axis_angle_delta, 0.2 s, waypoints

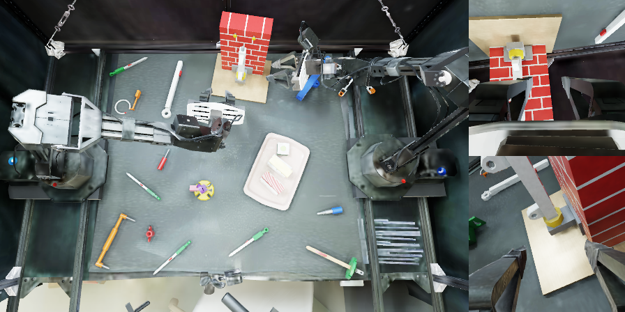R 283 -137 109, 21 89 -41, 86 -37 -35, 53. L 203 23 134, 81 -1 -59, 9 99 10, 35. Camera -165 -10 877, 23 -1 -97, -1 -100 1

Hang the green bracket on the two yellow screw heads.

right position: 0.0 0.0 0.0; gripper: 5.3
left position: -2.2 1.9 -0.6; rotation: 0.25 0.96 0.14 7.8; gripper: 3.5
